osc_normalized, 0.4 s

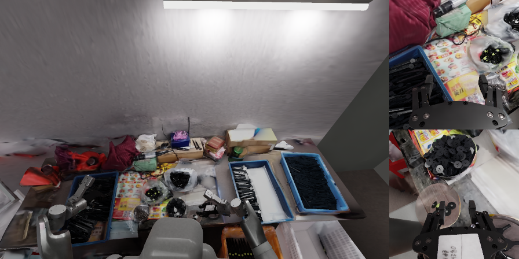R 361 -83 72, 15 78 -60, 92 -33 -20, 37. L 360 436 258, 78 -30 -56, -35 -93 0, 70. Camera -89 -31 1218, 70 1 -71, 5 -100 4

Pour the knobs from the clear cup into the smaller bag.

[0.013, 0.067, -0.108, 0.001, 0.001, 0.004, 0.25, 0.000, 0.000, 0.000, 0.000, 0.000, 0.000, -1.00]
